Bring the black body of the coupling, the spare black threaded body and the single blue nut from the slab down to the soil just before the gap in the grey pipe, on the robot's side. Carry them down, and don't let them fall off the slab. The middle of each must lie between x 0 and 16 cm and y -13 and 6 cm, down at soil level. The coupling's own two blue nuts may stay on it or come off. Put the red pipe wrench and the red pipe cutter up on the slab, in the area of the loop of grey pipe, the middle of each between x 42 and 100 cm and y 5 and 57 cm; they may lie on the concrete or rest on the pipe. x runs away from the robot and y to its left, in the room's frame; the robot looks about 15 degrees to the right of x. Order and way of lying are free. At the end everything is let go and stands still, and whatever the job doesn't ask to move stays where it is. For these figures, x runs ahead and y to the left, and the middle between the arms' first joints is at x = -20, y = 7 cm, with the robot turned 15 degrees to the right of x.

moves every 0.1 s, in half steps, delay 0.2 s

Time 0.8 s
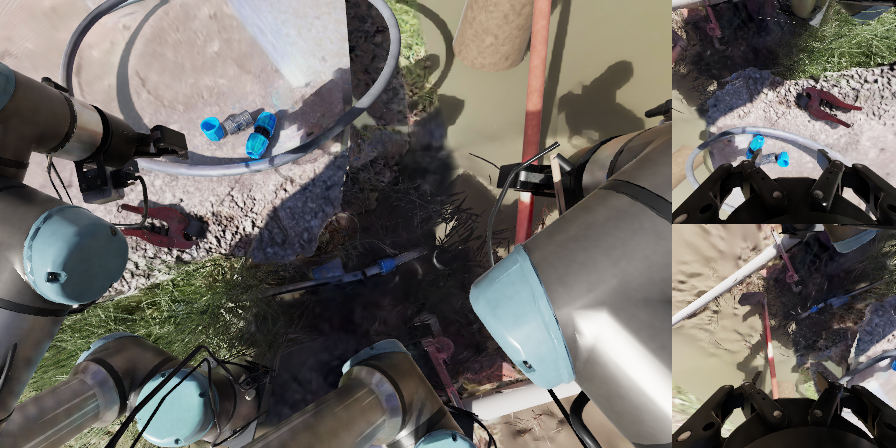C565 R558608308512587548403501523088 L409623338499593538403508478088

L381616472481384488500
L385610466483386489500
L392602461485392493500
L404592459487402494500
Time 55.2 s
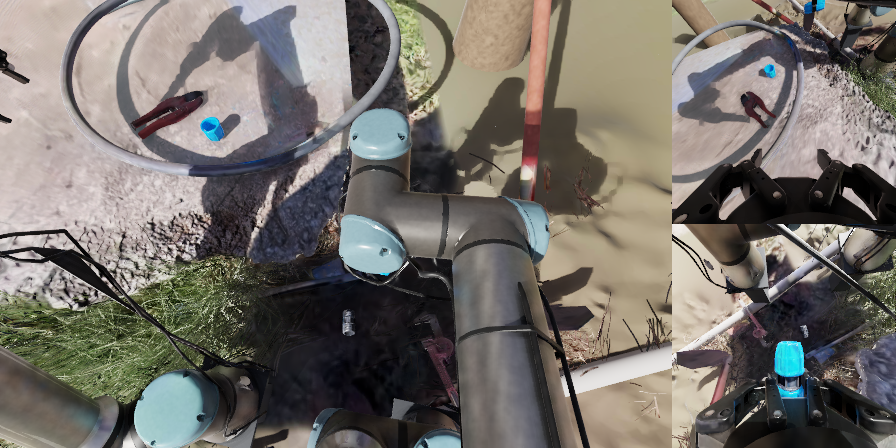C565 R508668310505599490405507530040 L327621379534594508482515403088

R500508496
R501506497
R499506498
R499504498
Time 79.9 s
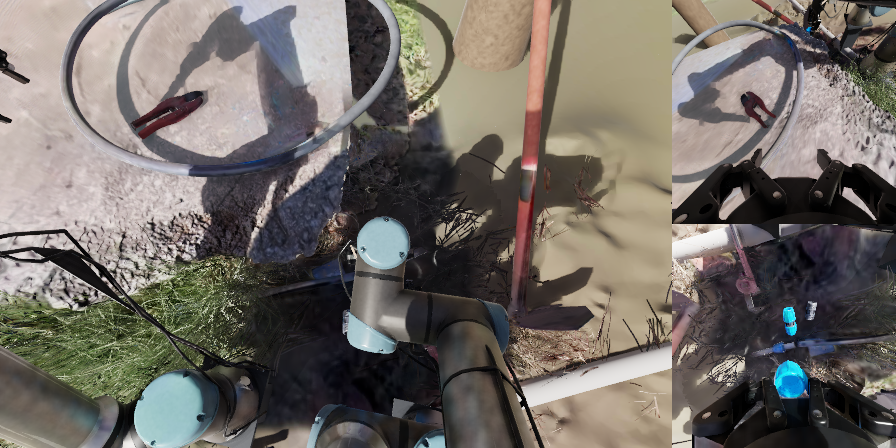C565 R502699317498597526400500494046 L327621379534594508482515403088

R429658471
R431650457
R433640446
R439628439
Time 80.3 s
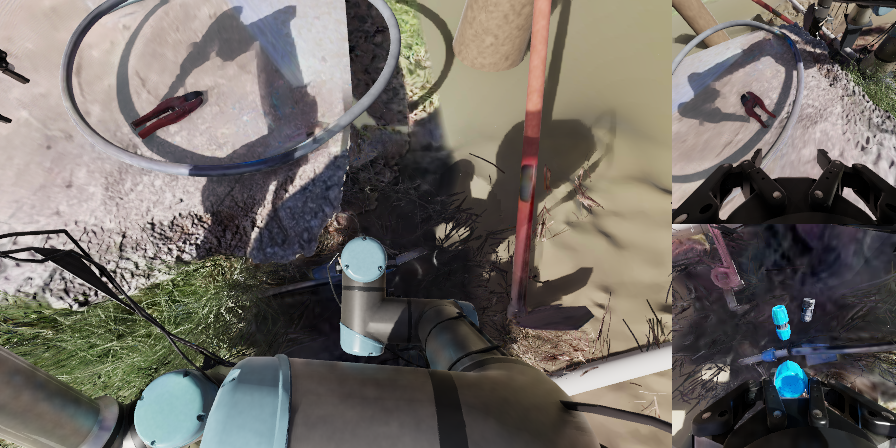C565 R494718316498597526400500494046 L327621379534594508482515403088

R446614435
R452598434
R463580439
R470562447
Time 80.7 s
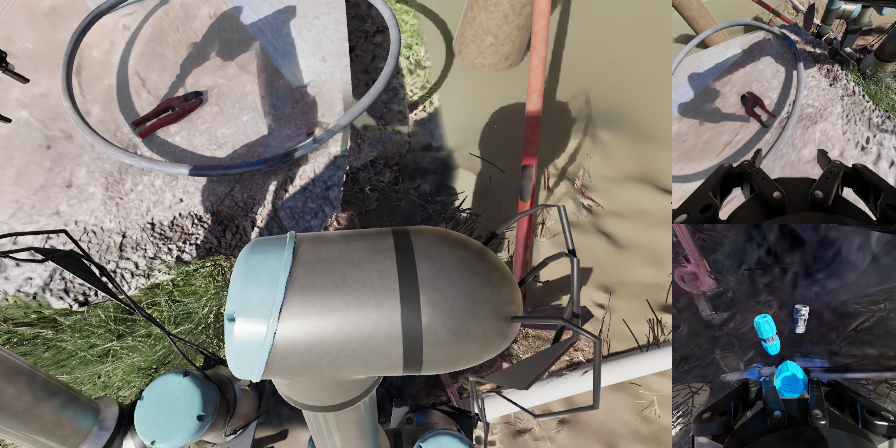C565 R487734310498597526400500494046 L327621379534594508482515403088

R478544459
R488528473
R494518483
R497510491
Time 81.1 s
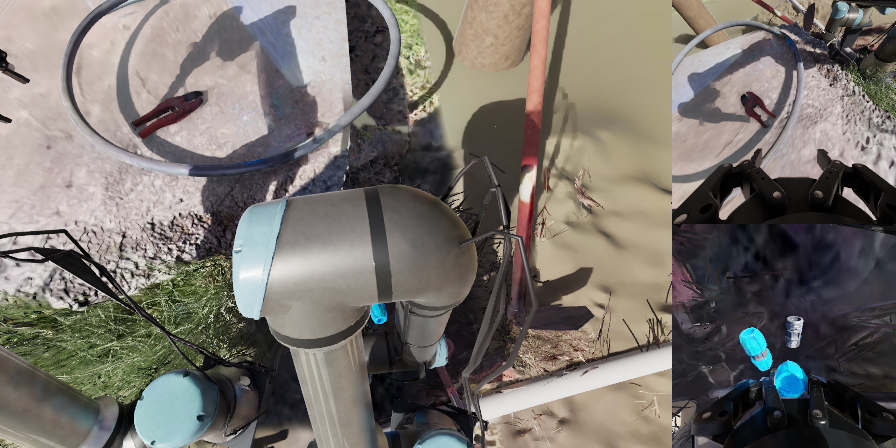C565 R483742303498597526400500494046 L327621379534594508482515403088

R498506494
R499504496
hold
hold
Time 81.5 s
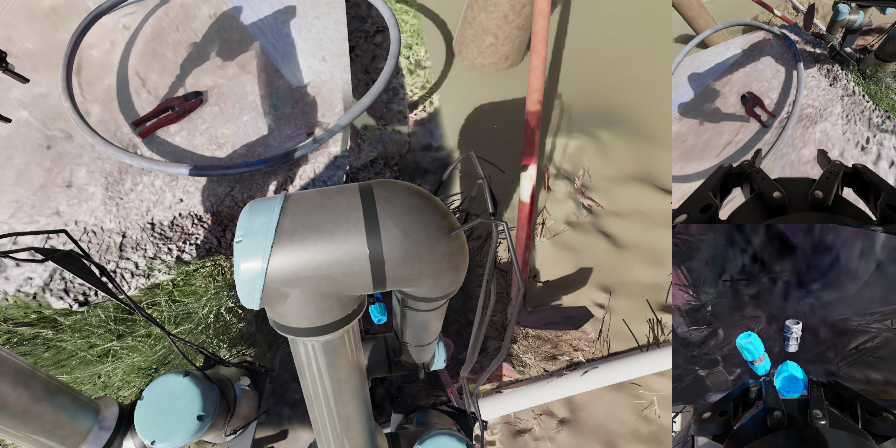C565 R482743302498597526400500494046 L327621379534594508482515403088

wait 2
R501518508
R498564524
R498610535
R498624535
R499602526
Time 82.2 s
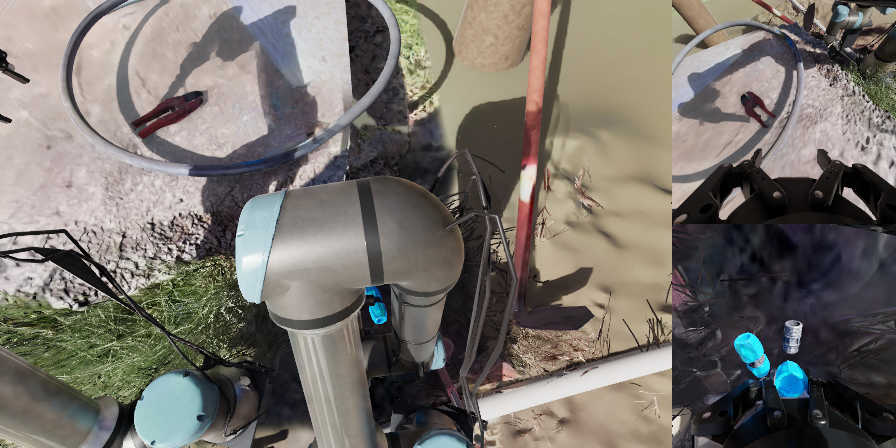C565 R482746302499597526400500494046 L327621379534594508482515403088

R499568515
R501538508
R502518506
R502508506
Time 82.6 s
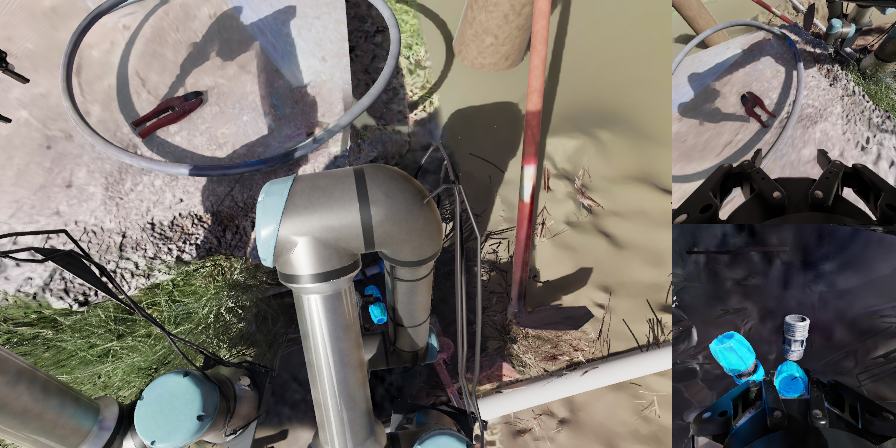C565 R482759306499597526400500493046 L327621379534594508482515403088

R501504504
R501502504
R501500504
R500500504
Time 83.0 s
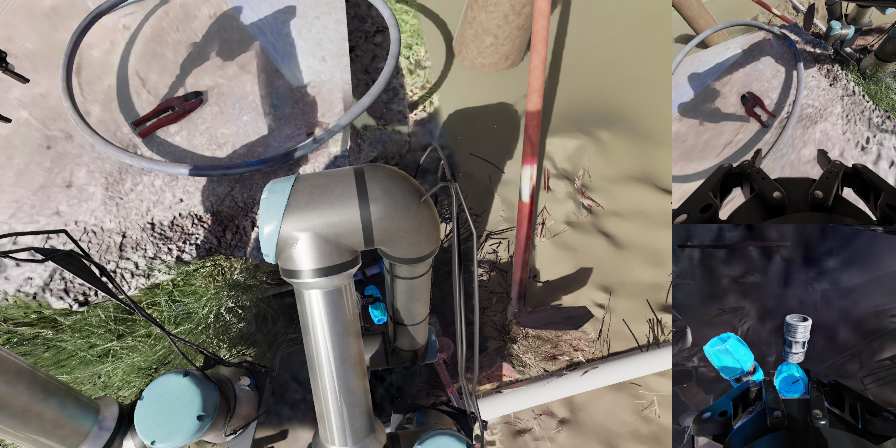C565 R482760306499597526400500493046 L327621379534594508482515403088

R500500504
R500500504
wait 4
R500498500500500500514
R500498500500500500513
R500498500500500500513
R500498500500500500513
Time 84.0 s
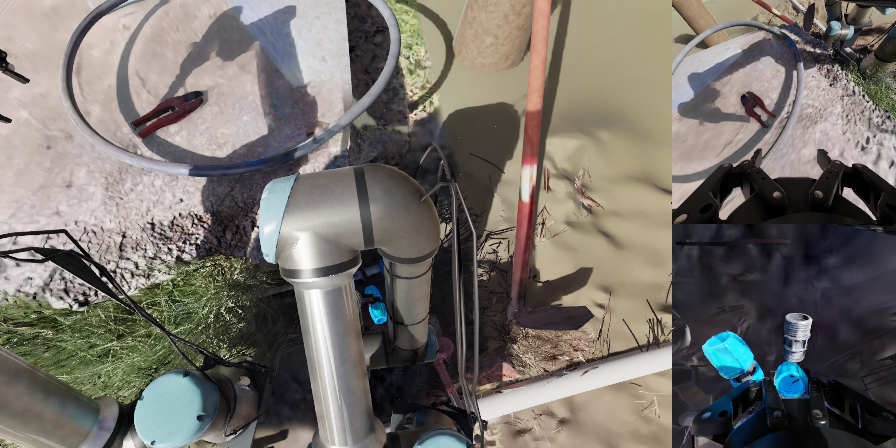C565 R482760306499597526400500494046 L327621379534594508482515403088

R500498500500500500511
hold
hold
hold
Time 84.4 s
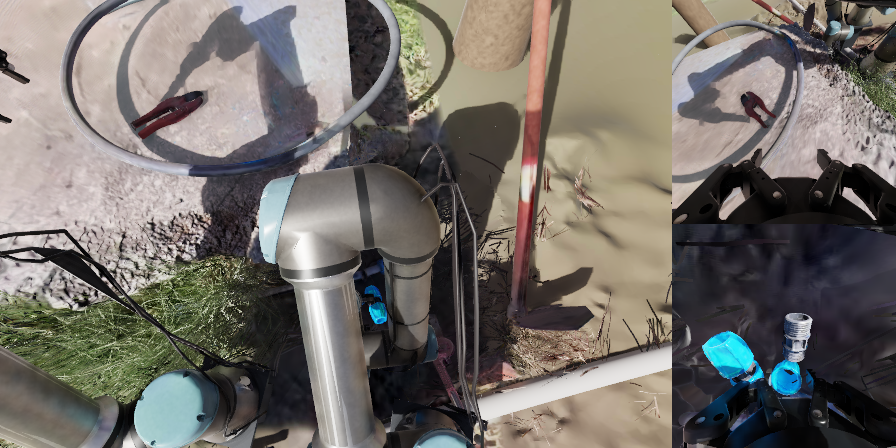C565 R482760306499597526400500494059 L327621379534594508482515403088

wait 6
R501488497
R500478496
R502466493
R500460489
R502456489
R501454487
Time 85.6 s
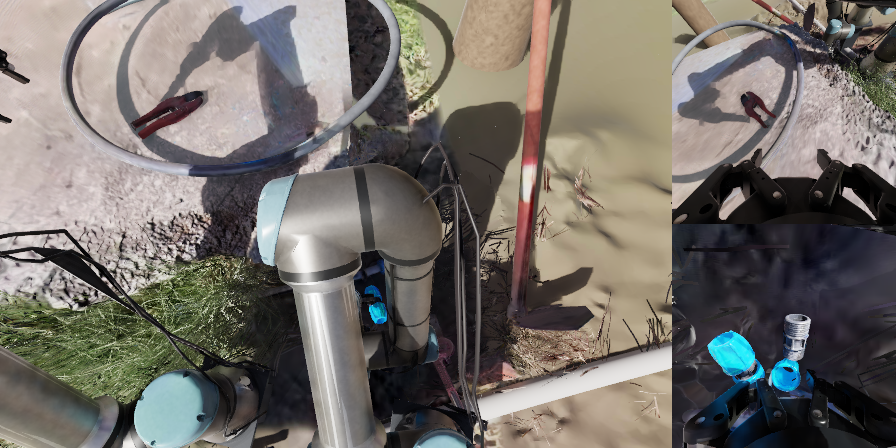C565 R482758306499597526400500494059 L327621379534594508482515403088

R502456489
R501456487500500500523
R501454487500500500523
R501466491500500500523
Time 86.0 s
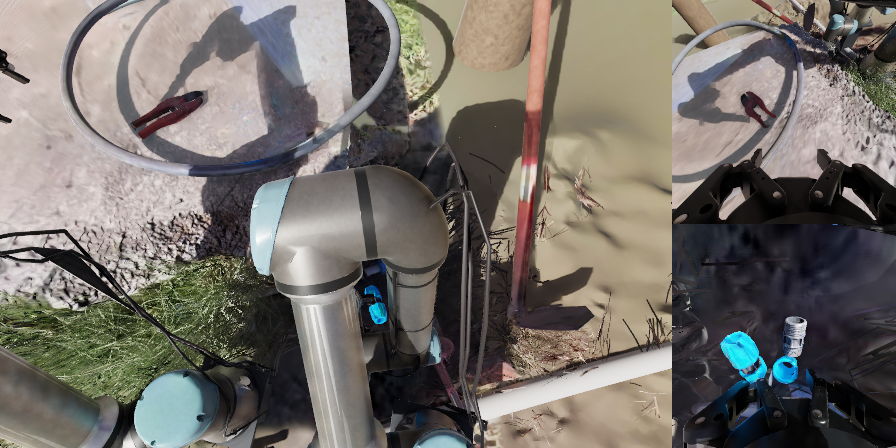C565 R482753304499597526400500494059 L327621379534594508482515403088

R500476494500500500523
R500486496500500500508
R499494498
hold
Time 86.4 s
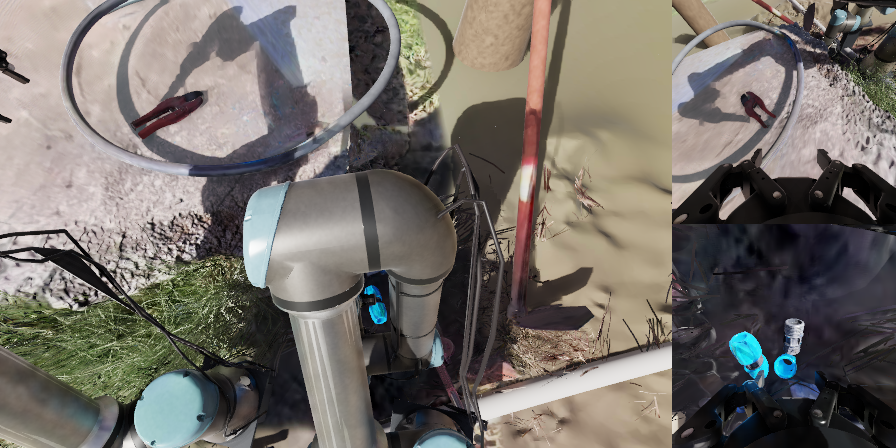C565 R482748303499597526400500494082 L327621379534594508482515403088

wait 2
R518496496496500500500
R560486484488502496500
R616472462476502492500
R660460430465502492500
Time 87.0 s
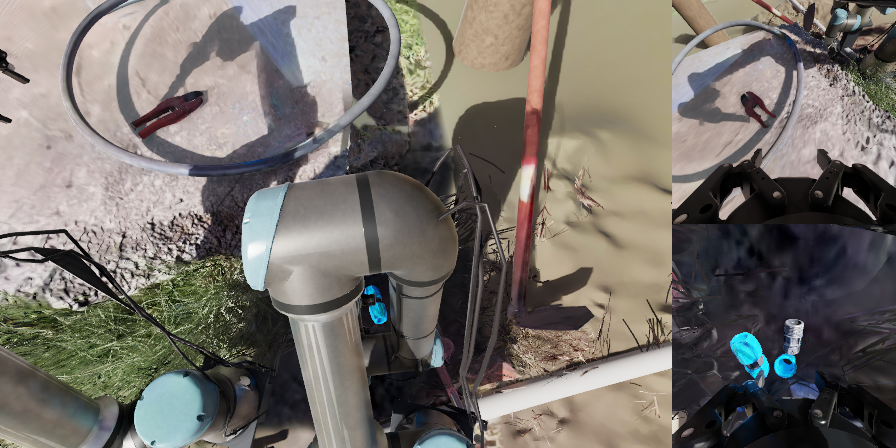C565 R483747303499597525400501494082 L327621379534594508482515403088

R676454399458500496500
R661456383458500501500
R624464390463500505500
R579476420474500505500
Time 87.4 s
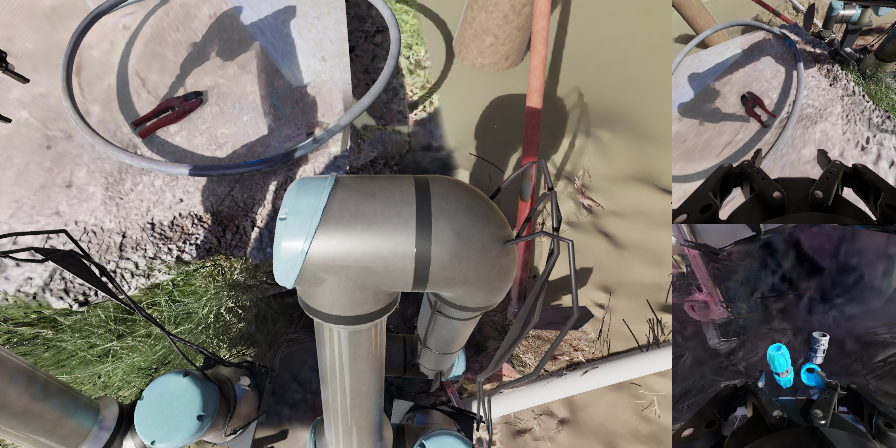C565 R499743296502599513400503494082 L327621379534594508482515403088

R543486448485500506500
R522494473492500503500
R510498486
R504500494
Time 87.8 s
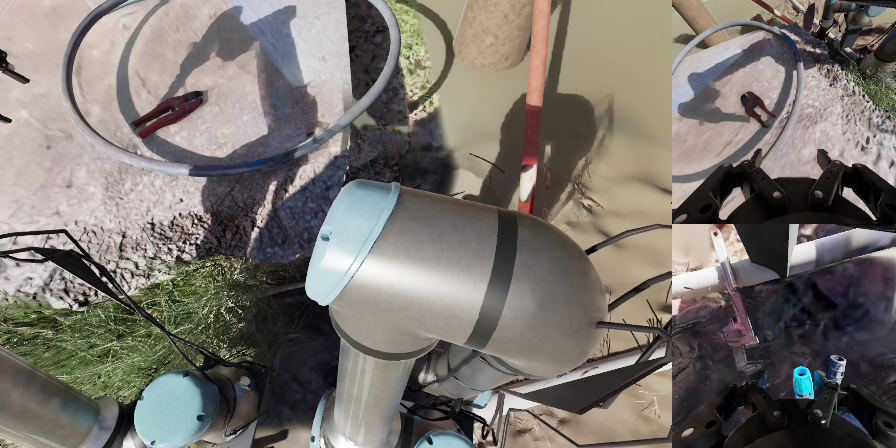C565 R511740285500600500400500494082 L327621379534594508482515403088

hold
hold
hold
hold
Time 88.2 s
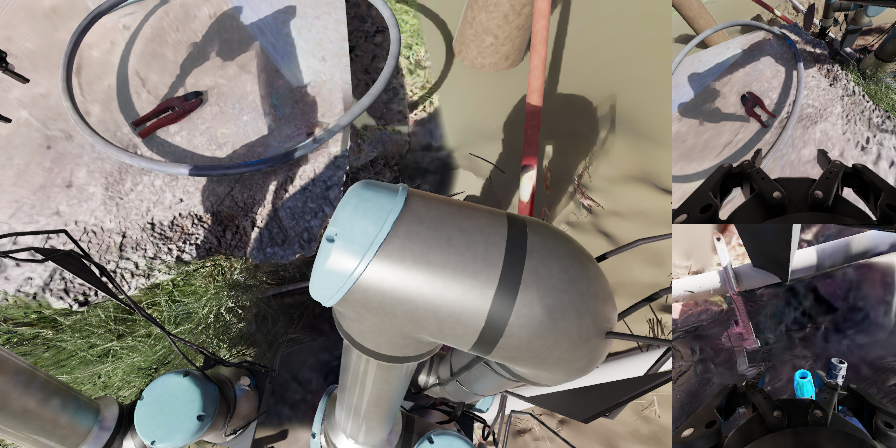C565 R512740284500600500400500494082 L327621379534594508482515403088

R517506494495498498500
R555520475479490491500
R604534447460478485500
R647544418440466482500
R673544396425458483500
R669534386421456489500
R639522402432462495500
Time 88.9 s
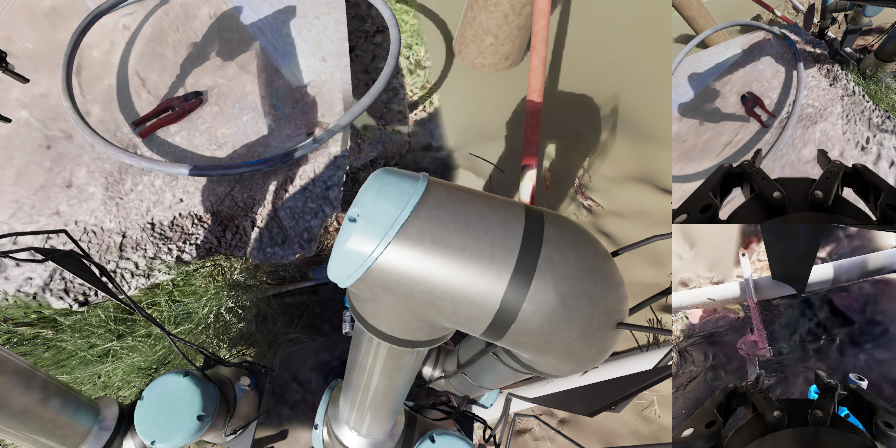C565 R522743279506599486401504486082 L327621379534594508482515403088

R595512429452472498500
R557506458470484500500
R530502476485492501500
R514502491494496500500
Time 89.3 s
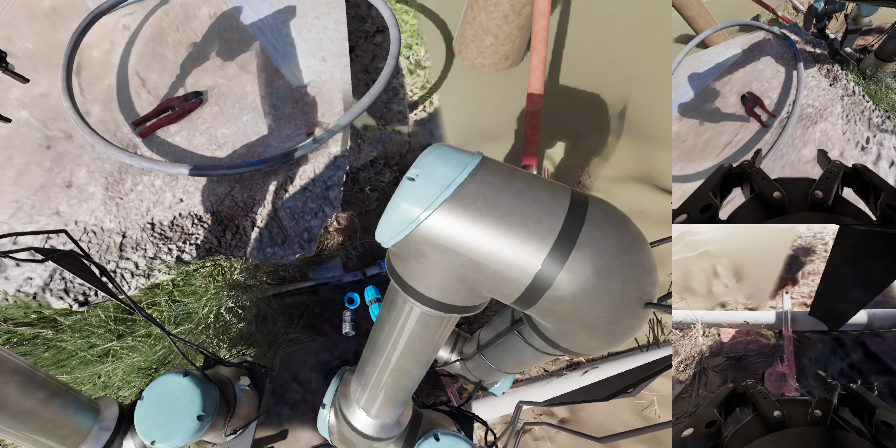C565 R540747267514591461405502469082 L327621379534594508482515403088

R507500495
hold
hold
hold
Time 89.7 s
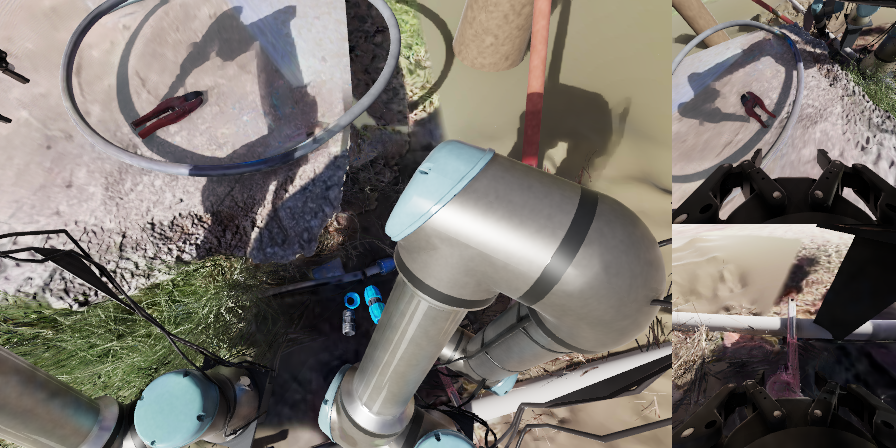C565 R542747265515589457406500467082 L327621379534594508482515403088

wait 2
R502510495
R503516490
R504522488
R503526486
R503526486
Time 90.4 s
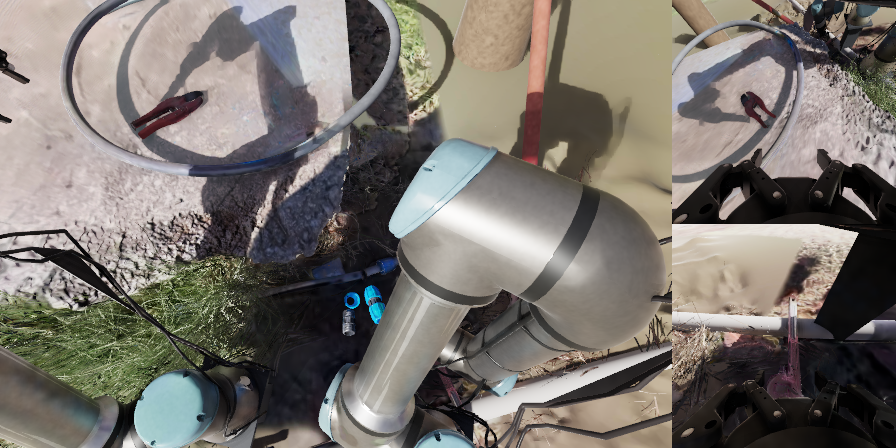C565 R543748265515589458406500467082 L327621379534594508482515403088

R503524486
R504522488
R504520488
R505518490
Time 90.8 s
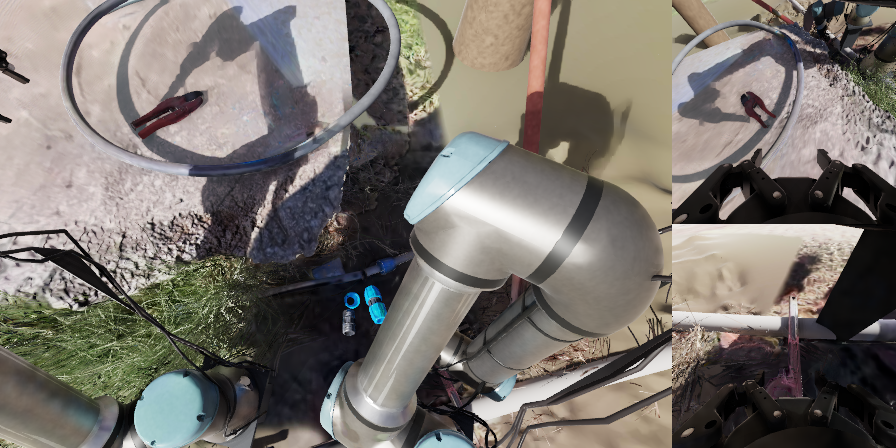C565 R543751263515589458406500467082 L327621379534594508482515403088

R503516490
R503514490
R501514491
R502512493
